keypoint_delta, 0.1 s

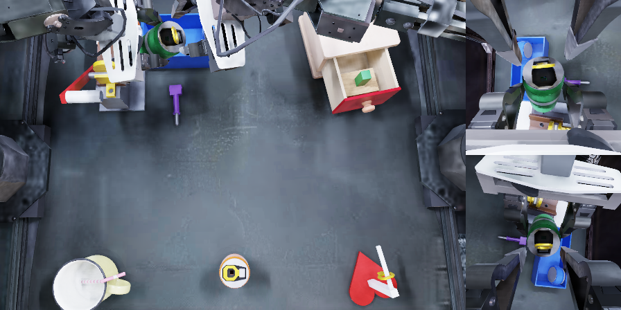R -78 504 282, -55 82 15, -19 -30 94, 43. L -122 556 291, 32 91 26, 9 24 -97, 53. Camera 744, 0 98 18, 100 0 0

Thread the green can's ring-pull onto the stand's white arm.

R492509503501503495499500504 L500500500496490540503510460
